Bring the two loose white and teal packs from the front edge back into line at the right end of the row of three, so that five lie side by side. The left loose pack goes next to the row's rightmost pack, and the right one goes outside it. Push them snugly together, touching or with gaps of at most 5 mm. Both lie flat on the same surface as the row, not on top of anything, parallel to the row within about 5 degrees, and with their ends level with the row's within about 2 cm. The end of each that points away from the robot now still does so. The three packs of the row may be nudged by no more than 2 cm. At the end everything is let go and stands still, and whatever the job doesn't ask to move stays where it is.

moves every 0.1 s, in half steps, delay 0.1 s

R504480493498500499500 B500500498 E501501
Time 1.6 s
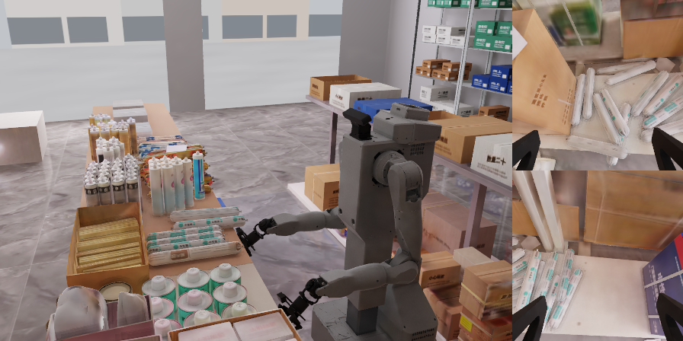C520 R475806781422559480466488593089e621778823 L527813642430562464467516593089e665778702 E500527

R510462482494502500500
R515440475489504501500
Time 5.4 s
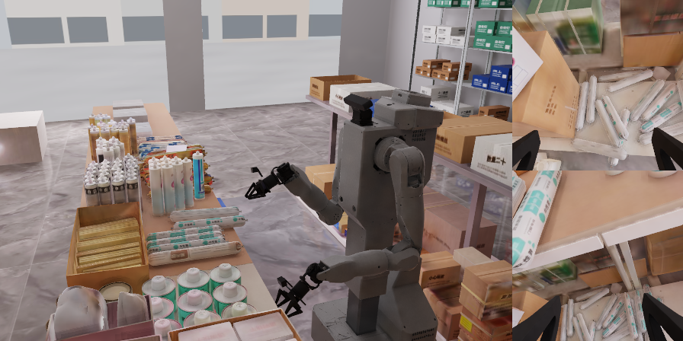C520 R493708739417546467481532593066e604758798 L527793641430562464467516593089e665761702 E500527

R506474483508498494500 L501486503
R506466470508498501500 L501490503
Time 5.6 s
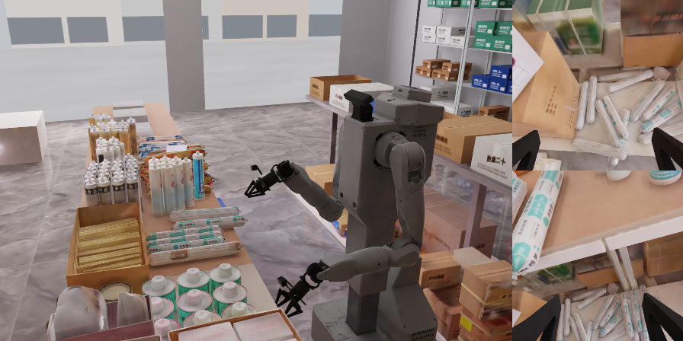C520 R493705738418547468481530594066e605753798 L527793641430562464467516593089e665756703 E500527

R505474474510498497500e501450496 L501488503e496450507
R505468460514496496500 L500492500
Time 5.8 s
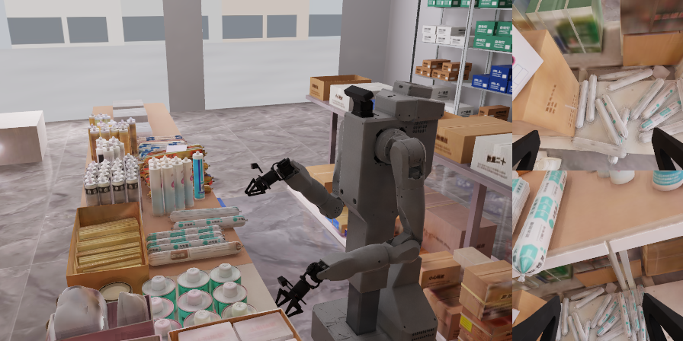C520 R493703736418548469480527594066e605749798 L527793642430562464467516593089e665752703 E500527

R501454454514498503500
R504456463514498496500 L498490499
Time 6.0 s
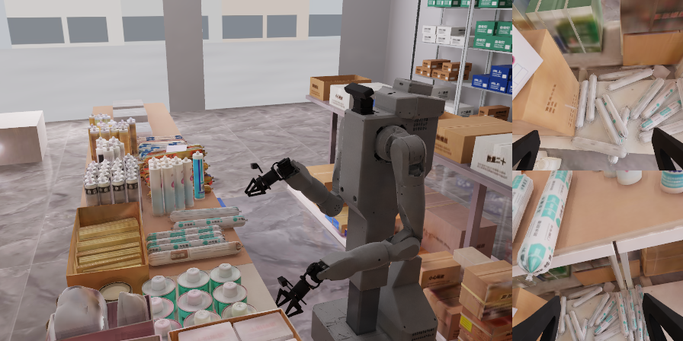C520 R493701733417548471480522595066e604745797 L528794642430562464467516593089e665748704 E500527

R505468479508498494500 L496488499
R500468475513500494500 L497494501
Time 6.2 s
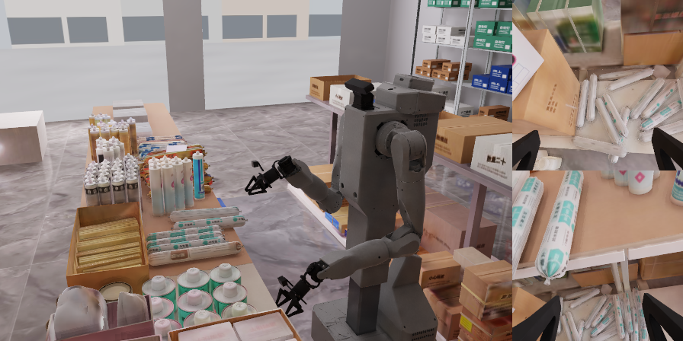C520 R493697728417548471478519596066e603740796 L527792641430562464466516593089e664744704 E500527

R501466460518498498500 L501504503
R504464451518496498500 L502506501
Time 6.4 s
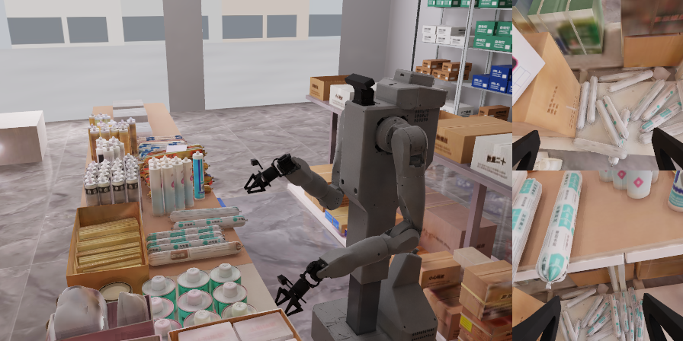C520 R493696727417550474479515597066e603735796 L527791642430562464466516593089e663739704 E500527

R503460461516498497500 L502504501
R502466471512498496500
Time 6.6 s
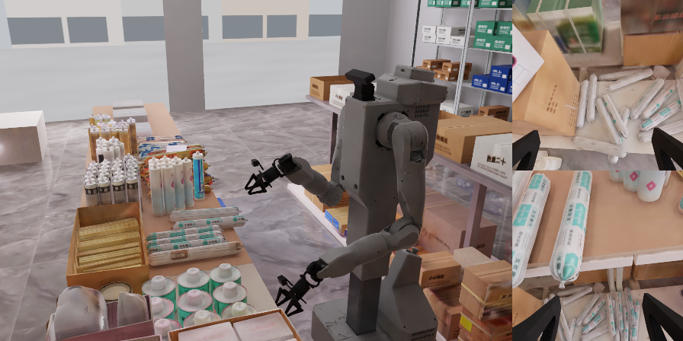C520 R493693722417551476477510597066e603729795 L527792642430562464466516593089e662734704 E500527

R502478482508498496500
R504482482506498496500 L501506503
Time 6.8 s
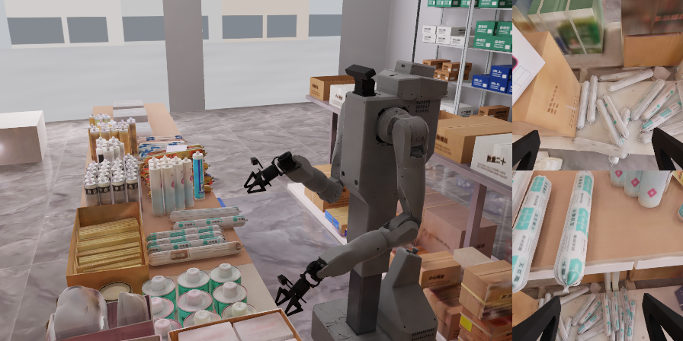C520 R493691720417552477477507597066e602725794 L527791642430562464466516593089e661729704 E500527

R501486484507500498500 L500510500
R502488482507500498500 L502512501
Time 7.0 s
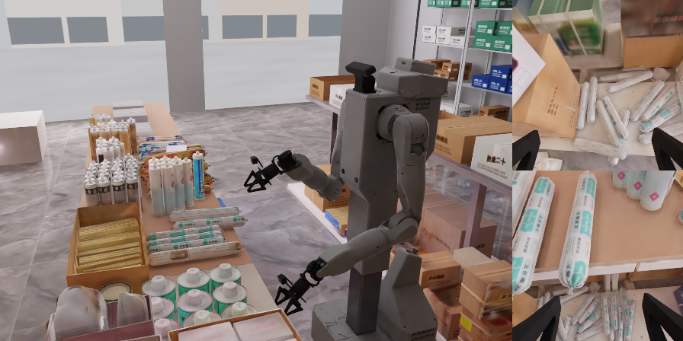C520 R492690719418552478477505597066e602722794 L527791642430562464466516593089e660726704 E500527

R505488480505498498500 L500506500
R505488480505498498500
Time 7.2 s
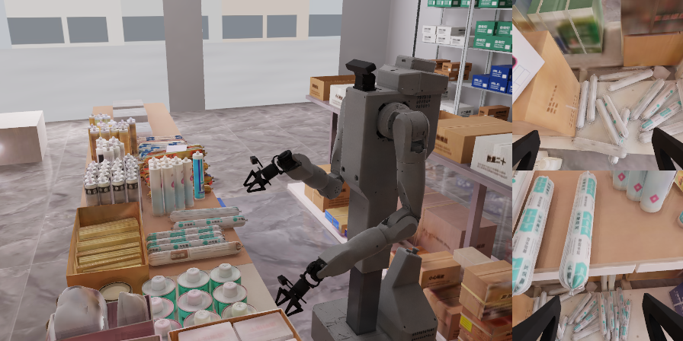C520 R492689718418553479477503597066e602719793 L527792642430562464466516593089e659724704 E500527

R502488482504498499500
R503490484504500499500e501476492 Le492478499
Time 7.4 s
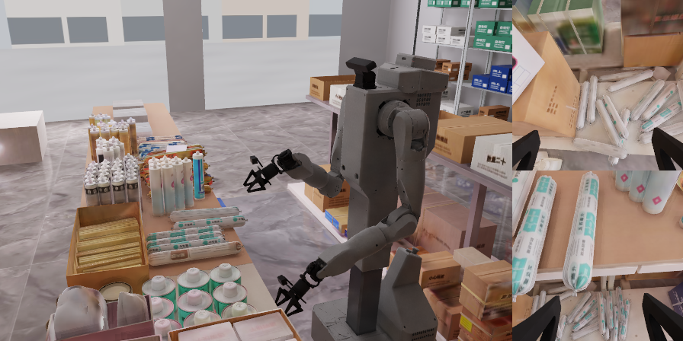C520 R492688716418553479477501597066e601717793 L527792642430562464466516593089e658722704 E500527

R504492489
R505498491
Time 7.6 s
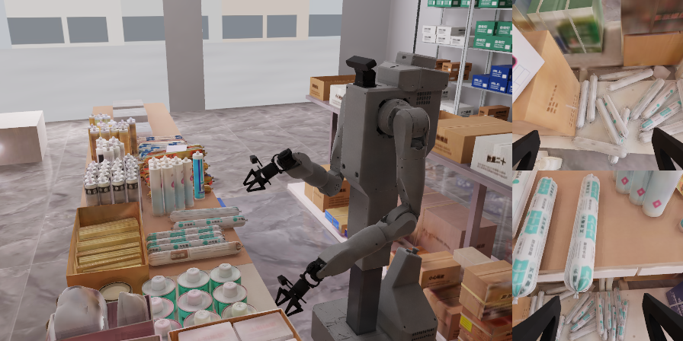C520 R492687716417553480477500597066e601715792 L527792642430562464466516593089e658720704 E500527

R504502493 L500504500
R504502495
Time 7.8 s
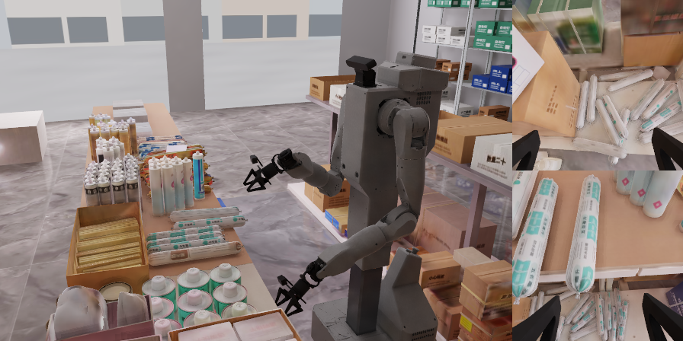C520 R492687715417553480477500597066e601715792 L527792642430562464466516593089e658720704 E500527

R503500497
R503498497
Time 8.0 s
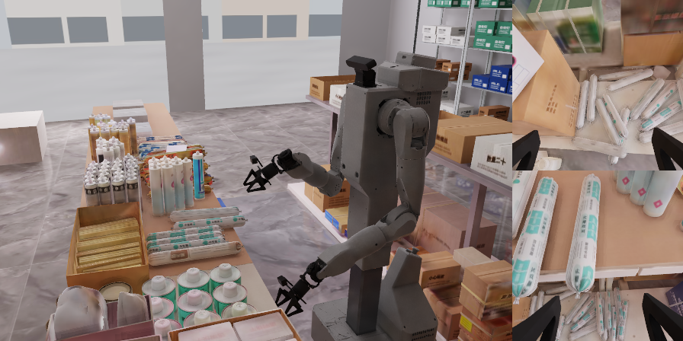C520 R492687715417553480477500597066e601715792 L527792642430562464466516593089e657720704 E500527

hold
hold
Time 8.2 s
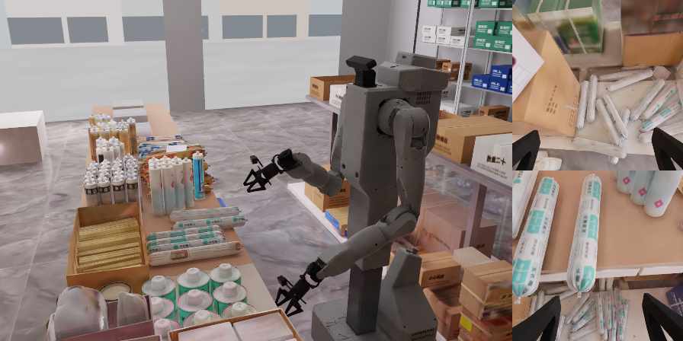C520 R492687715417553480477500597066e601715792 L527792642430562464466516593089e657720703 E500527

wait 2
B502504500
B504509500
B506513500
B508516500
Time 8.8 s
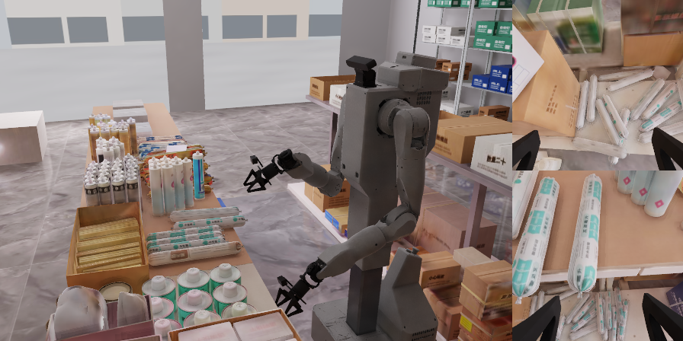C520 R492687714417553480477500597066e601715791 L527792641430562464466516593089e657720703 E500527

L501496496 B509517500
L501496498 B509518500
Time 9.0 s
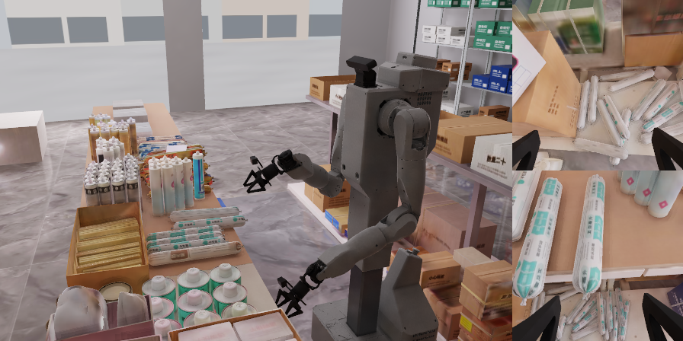C520 R492687712417553480477500597066e601715789 L527792639430562464466516593089e657720701 E500527

B509518500
B509518500
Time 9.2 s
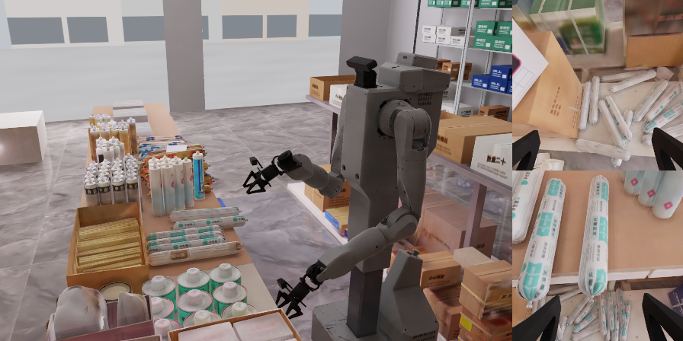C520 R492687709417553480477500597066e601715786 L526792637430562464466516593089e657720698 E500527

B509518500
B509518500
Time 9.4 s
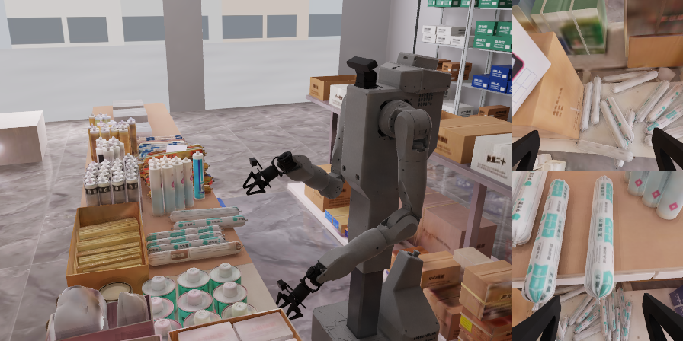C520 R492687707417553480477500597066e601715784 L526792634430562464466516593089e657720696 E500527

B509518500
B509518500
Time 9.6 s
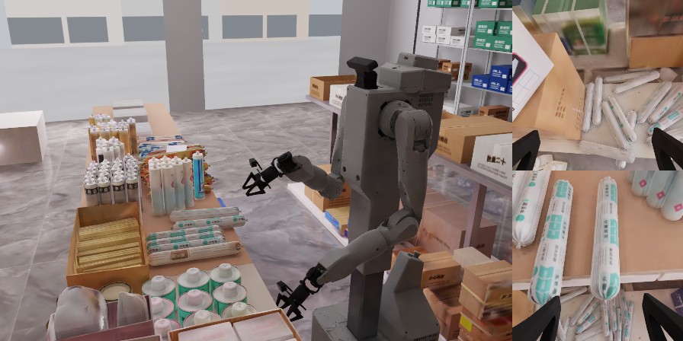C520 R491687704417553480477500597066e600715781 L526792631430562464466516593089e656720693 E500527

B509518500
B509518500
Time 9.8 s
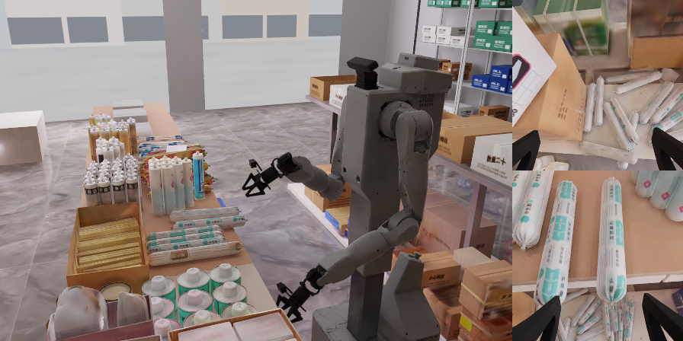C520 R491687702417553480477500597066e600715779 L526792629430562464466516593089e656720691 E500527

B509518500
B509517500
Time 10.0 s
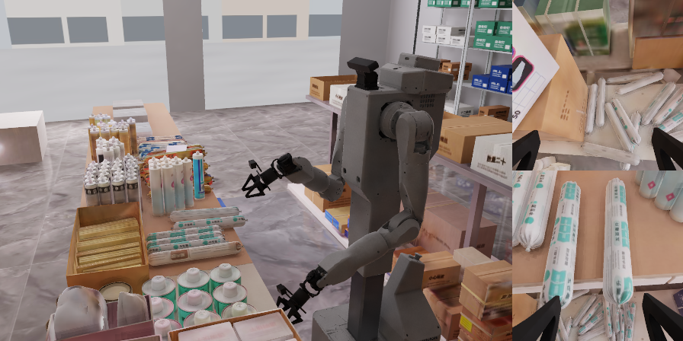C520 R491687699417553480477500597066e600715776 L525792626430562464466516593089e656720688 E500527

B509517500
B509517500
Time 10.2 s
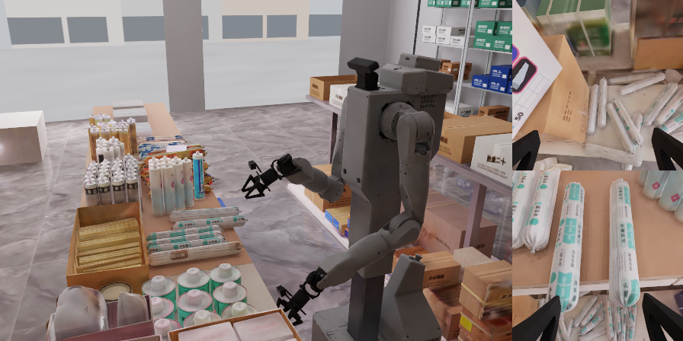C520 R491687697417553480477500597066e600715774 L525792624430562464466516593089e656720686 E500527

B509518500
B509518500
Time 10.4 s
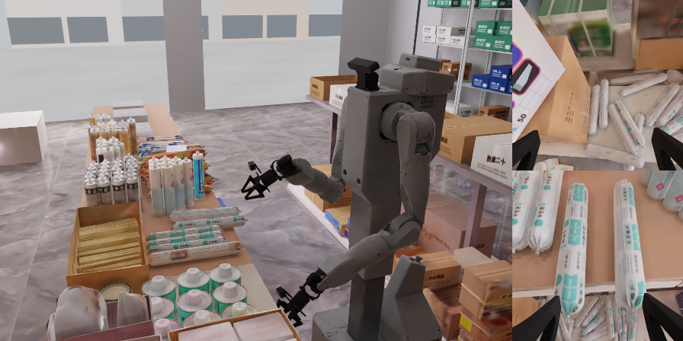C520 R490687695417553480477500597066e599715771 L525792622430562464466516593089e655720683 E500527

B509518500
B510518500
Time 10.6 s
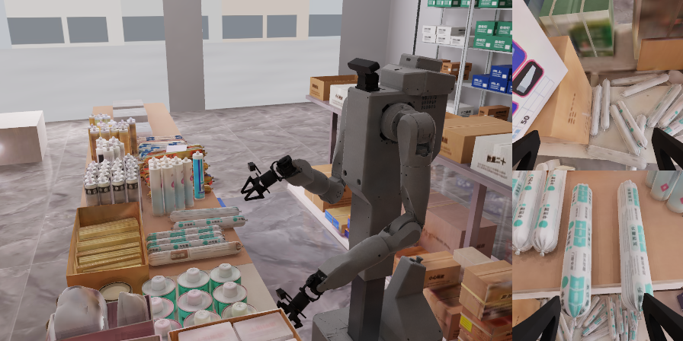C520 R490687692417553480477500597066e599715769 L525792619430562464466516593089e655720681 E500527

B510518500
B509518500
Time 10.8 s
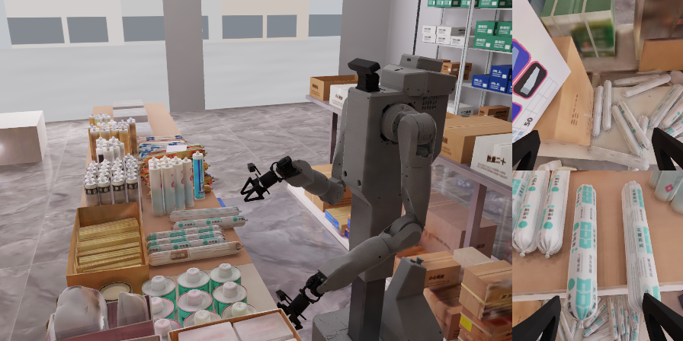C520 R490687690417553480477500597066e599715767 L524792617430562464466516593089e655720679 E500527

B509518500
B507513500
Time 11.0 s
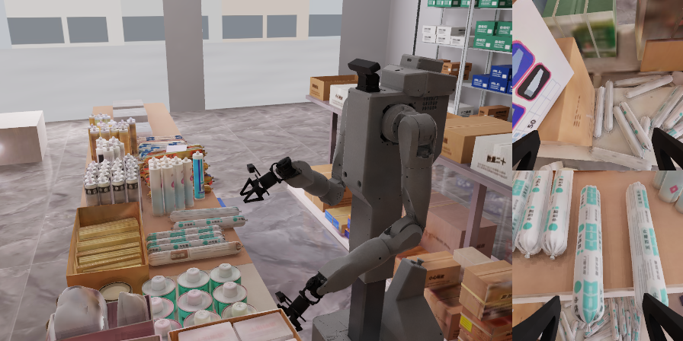C520 R489687687417553480477500597066e598715764 L524792614430562464466516593089e654720676 E500527

B505509500
B503505500
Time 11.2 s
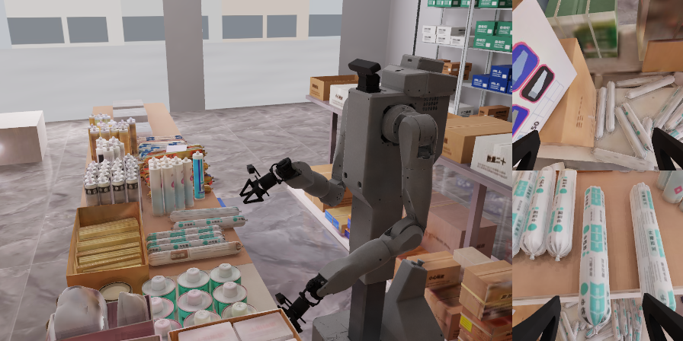C520 R489687685417553480477500597066e598715762 L524792612430562464466516593089e654720674 E500527

hold
hold
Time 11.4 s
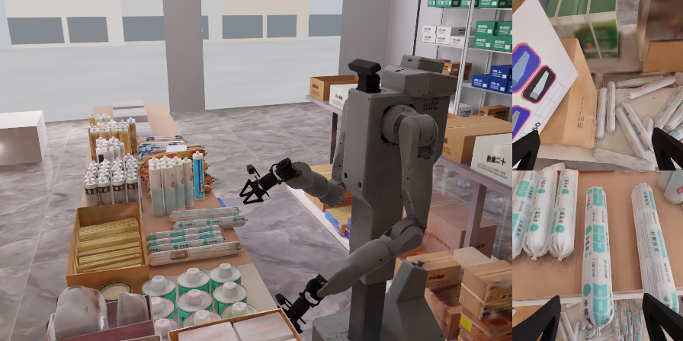C520 R489687684417553480477500597066e598715761 L524792611430562464466516593089e654720673 E500527

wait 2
R485508495503500492500
R469518491503500486500
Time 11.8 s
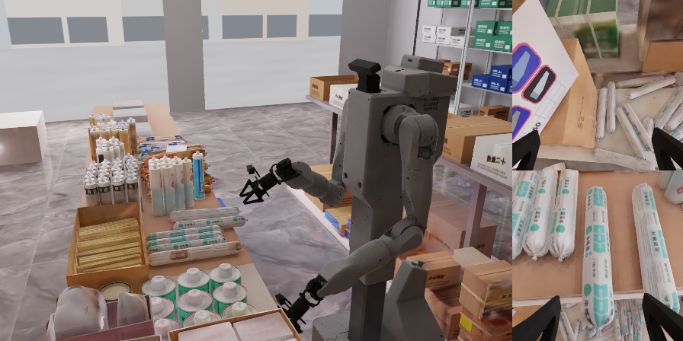C520 R489688684418554480477500597066e598715761 L524793611430562464466516593089e654720673 E500527

R450522485505502479500 L501494498
R435520486506504477500e455420476 L498494499e474438495
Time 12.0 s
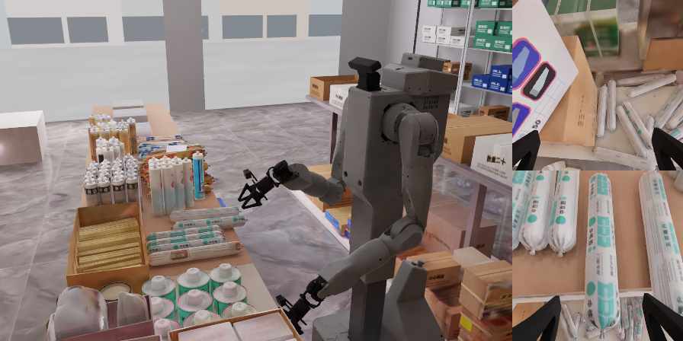C520 R486692682421558481476500597066e596712760 L524793611431562464466516593089e653718672 E500527

R442518484507502475500e455408478 L496492499e465424492
R445514481507500473500e450402481 L499494504e462420493
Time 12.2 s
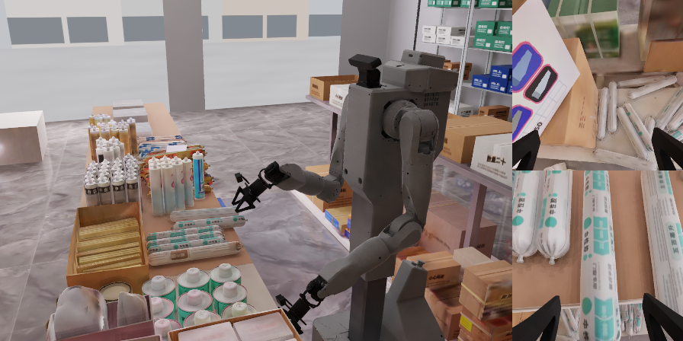C520 R481695681424563482477500597066e593708758 L524793610430562464466516593089e652715672 E500527

R446516486509502474500e448398478 L499494504e460418493
R456506493509502480500e458406481 Le459422490
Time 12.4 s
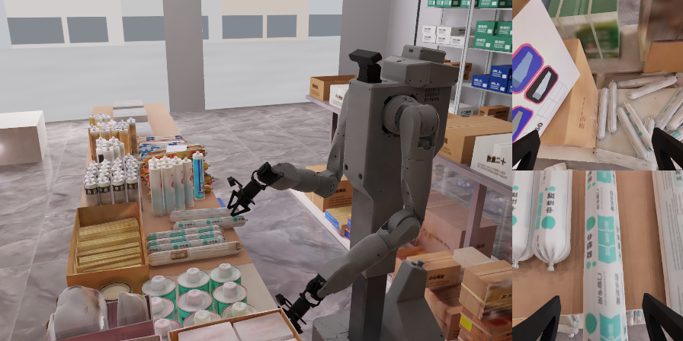C520 R475700679432571484477501597066e588700756 L524792610430562464466516593089e649709672 E500527

R472508495506502483500e472432488 Le469444491
R482512496503500486500
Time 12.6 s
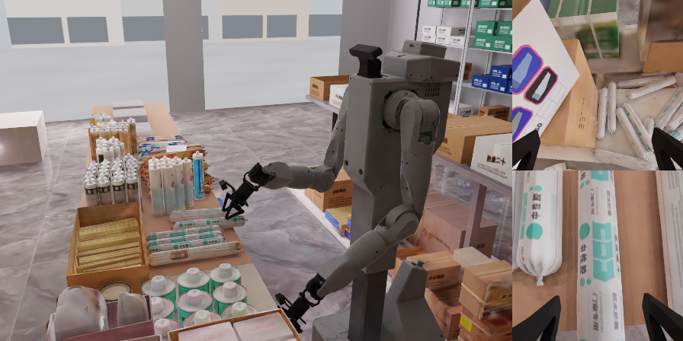C520 R471702678436576486478499598066e583693754 L524792611430562464466516593089e647704671 E500527

R489522496502500488500 L503506499
R489522501503500492500 L504512499
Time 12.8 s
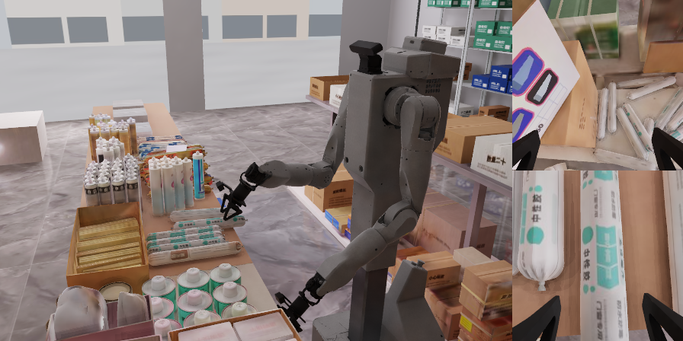C520 R470703677440579486478500598066e581689753 L523790611430562464466516593089e645701671 E500527

R494520500502500494500 L506516500
R496514501502500494500 L502510501
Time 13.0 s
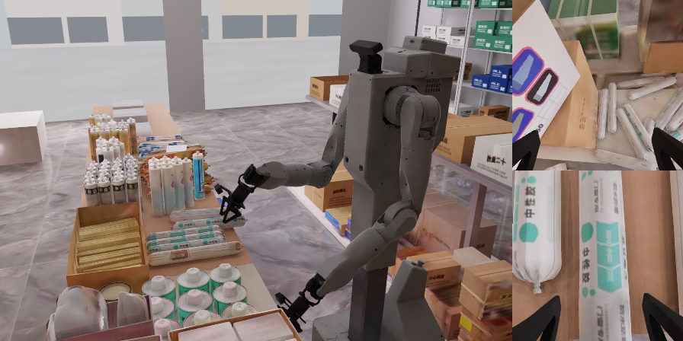C520 R469706677442580487478499598066e581688753 L524791611430562464466516593089e645700671 E500527

R496510499
R493508502501502496500 L496496501
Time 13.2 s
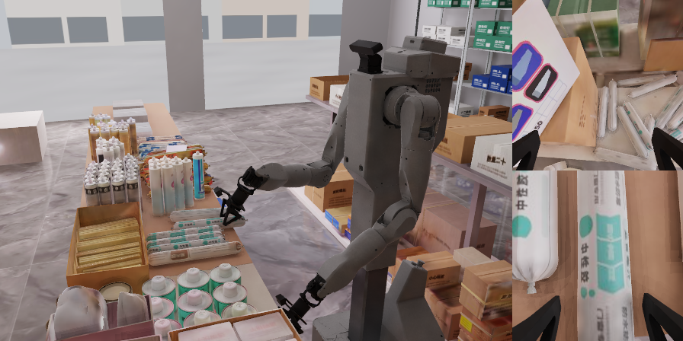C520 R469709677444582487478500598066e580688753 L524793610431562464466516593089e644700670 E500527

R493510502501500496500 L497496501
R496512501500500494500
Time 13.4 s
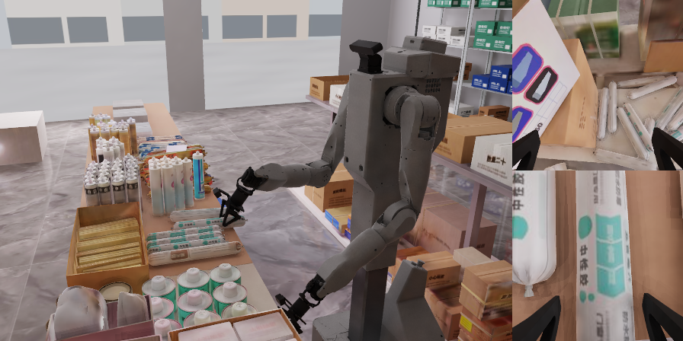C520 R469710677444582488478499598066e579687753 L524792610430562464466516593089e644700670 E500527

R495504502
R495498502500500500470
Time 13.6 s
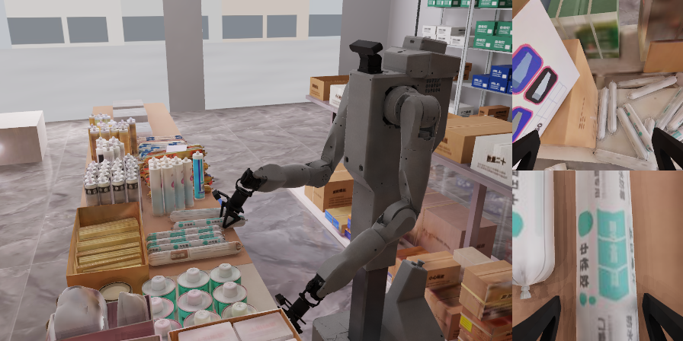C520 R469711677446583488478500598066e579687752 L524792610430562464466516593089e644700670 E500527

R497496501500500500470
R496496505502502501482
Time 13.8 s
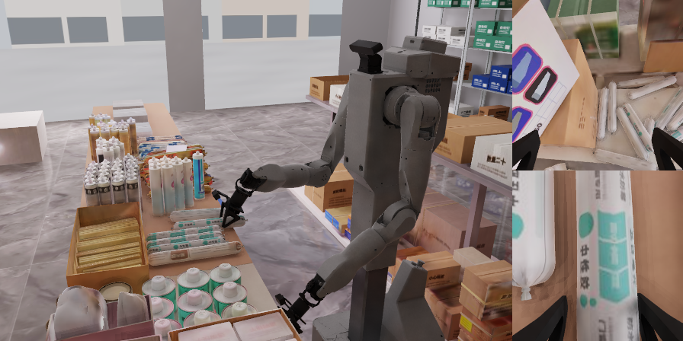C520 R469711677446583488478500598048e579687752 L524792611430562464466516593089e644700670 E500527

R497498501500500500495
hold
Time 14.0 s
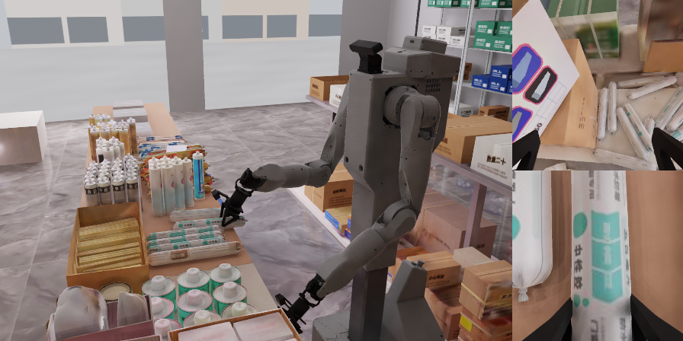C520 R468711677446583488478500598041e579687752 L524792611430562464466516593089e644700670 E500527

hold
hold
R500496500500500500506
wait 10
R485494495
R470492490
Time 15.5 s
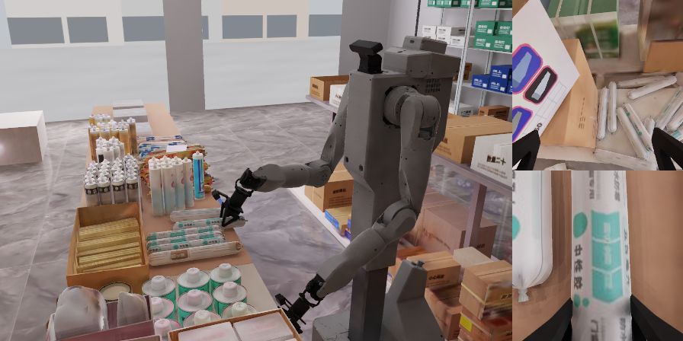C520 R468711677446583488478500598040e578687752 L524792611430562464466516593089e644700670 E500527

R455492484
R450492481500498500500
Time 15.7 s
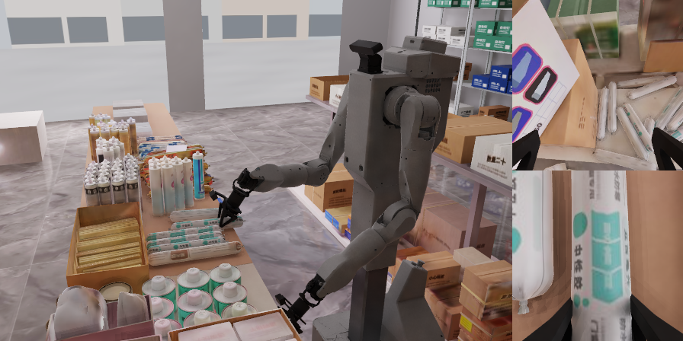C520 R465711676447584488478499597040e575685751 L524792611430562464466516593089e644700670 E500527

R445490481
R443488480e439458498
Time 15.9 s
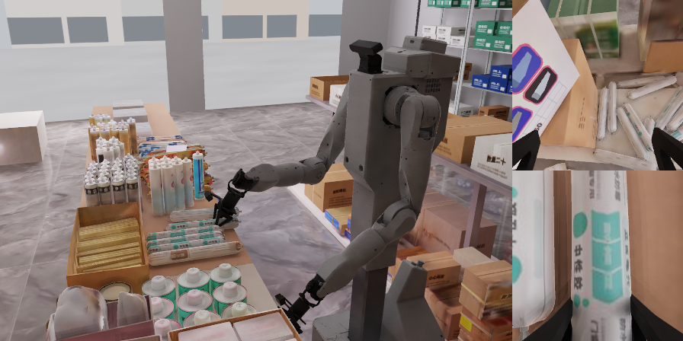C520 R462712675447584488477500597040e572683750 L524792611430562464466516593089e644700670 E500527

R443488482499500502500e439456500
R439486487
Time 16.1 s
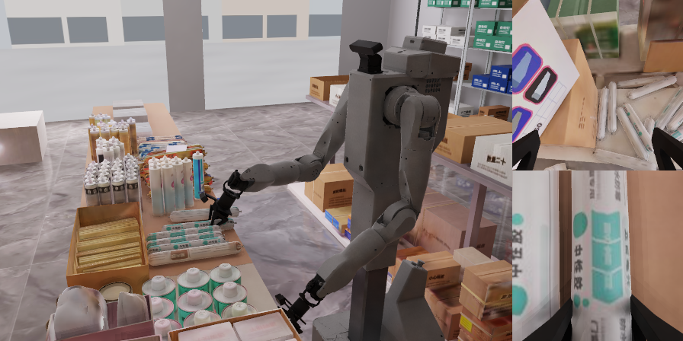C520 R456712672447584488476499597040e566678749 L524792611430562464466516593089e644700670 E500527

R438488489499500502500
R441488486
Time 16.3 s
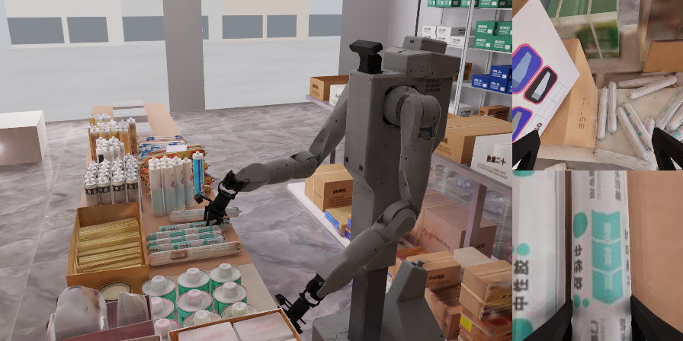C520 R451712670448584486475501597040e561674749 L524792611430562464466516593089e644700670 E500527

R446488486
R452490486e455450489
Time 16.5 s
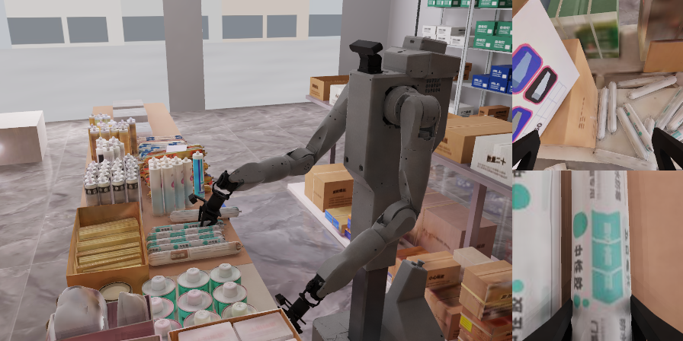C520 R446712669448584486475501597040e556670747 L524792611430562464466516593089e644700670 E500527

R471492492501500503514e471468498
R487490495499498502508
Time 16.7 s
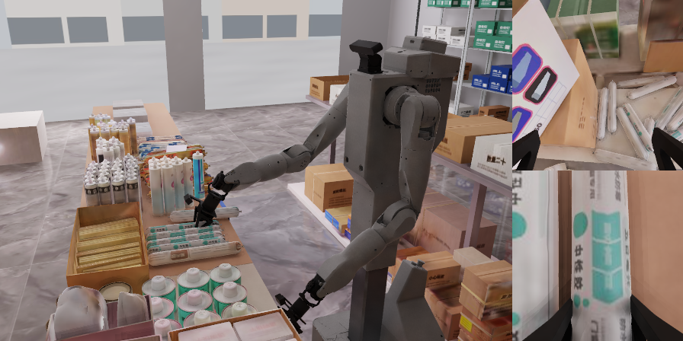C520 R442712669447584487476499597040e553667746 L524792611430562464466516593089e644700670 E500527

R495490502
hold
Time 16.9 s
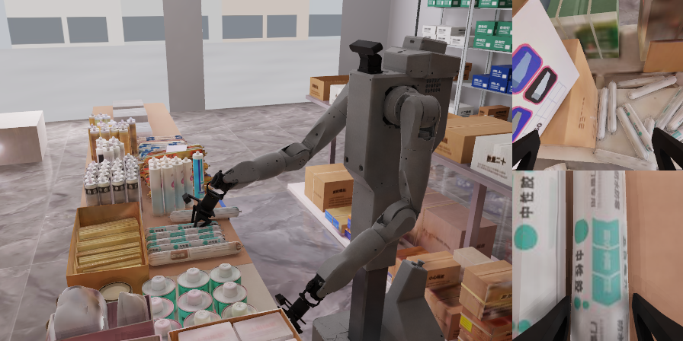C520 R441711667447583486475500597049e551665746 L524792611430562464466516593089e644700670 E500527

hold
hold
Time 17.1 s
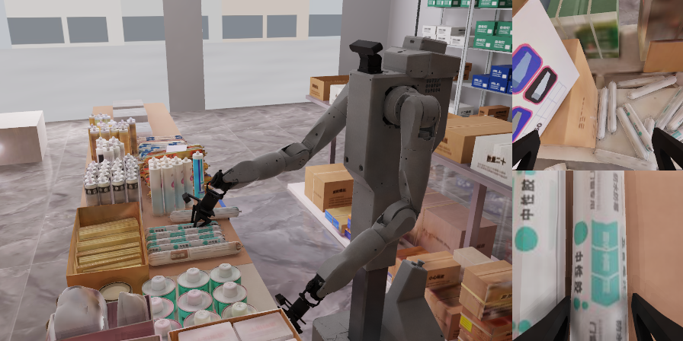C520 R441710667447583486475500597049e551665746 L524792611430562464466516593089e644700670 E500527

R506480502499500504500
R506456502497500508500
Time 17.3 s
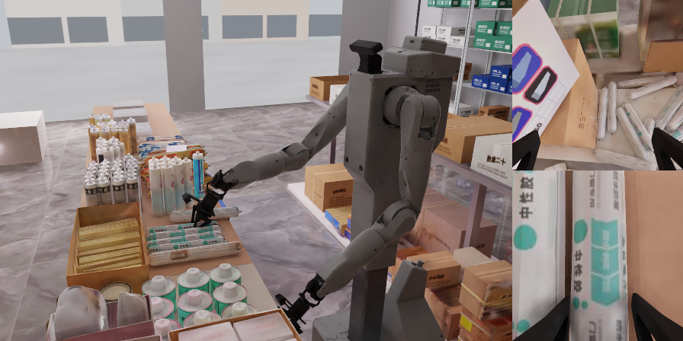C520 R441710667446583486475500597049e552665746 L524792611430562464466516593089e644700670 E500527

R514434520495502513500
R522424539497504516500
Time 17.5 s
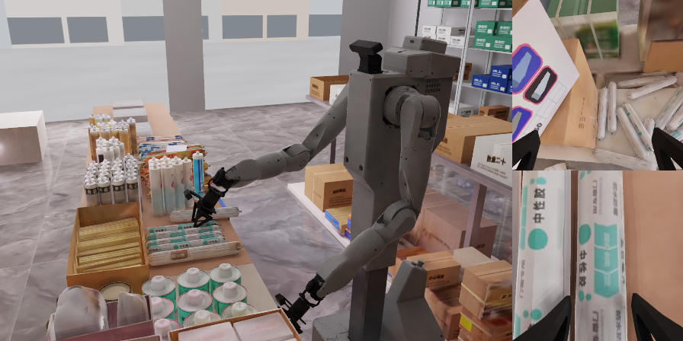C520 R442705667443581485475500597049e553667748 L524792611430562464466516593089e644700670 E500527

R529452563498506512500
R530488574498506506500
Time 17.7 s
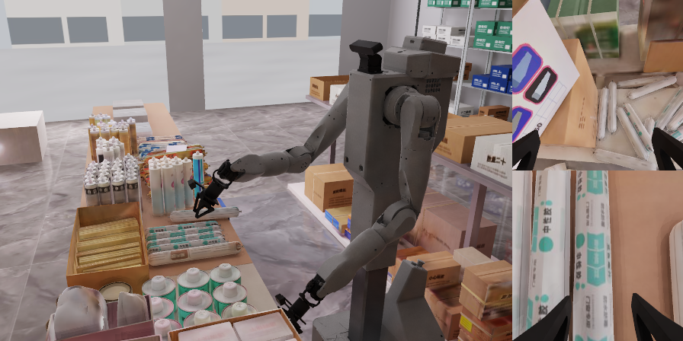C520 R444696671438577485476500597049e555671752 L524792611430562464466516593089e644700670 E500527

R530506578499506504500e532542568
R521506556
